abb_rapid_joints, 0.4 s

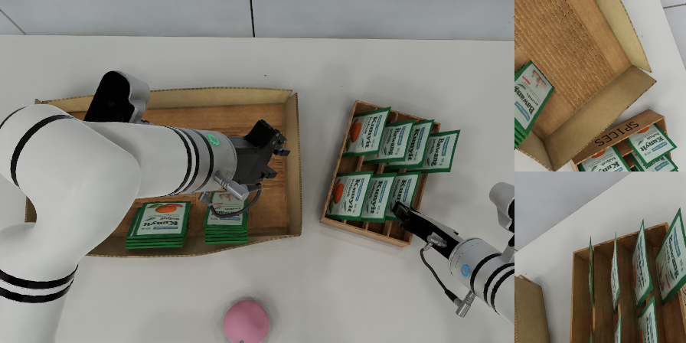R joints 12 114 -88 -86 -141 -62 203, 417 -192 79, 51 33 -80, -25 -83 -50, 20. L joints -70 -114 69 63 144 96 -265, 454 2 242, 22 -42 -88, 77 -48 42, 26. Camera 306 -3 863, 21 3 -98, 2 -100 -3
T_ROB_R: MoveAbsJ [11.7,114.3,-88.3,-85.9,-140.6,-62.2,202.9], vmax, fine, tool0;
T_ROB_R: g_MoveTo 20.3;
T_ROB_L: MoveAbsJ [-70.0,-114.3,69.3,63.0,144.2,96.3,-265.5], vmax, fine, tool0;
T_ROB_L: g_MoveTo 25.9;

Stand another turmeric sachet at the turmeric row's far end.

T_ROB_R: MoveAbsJ [13.3,113.5,-89.7,-82.3,-139.8,-59.1,203.0], vmax, fine, tool0;
T_ROB_R: g_MoveTo 0.6;
T_ROB_L: g_MoveTo 26.7;
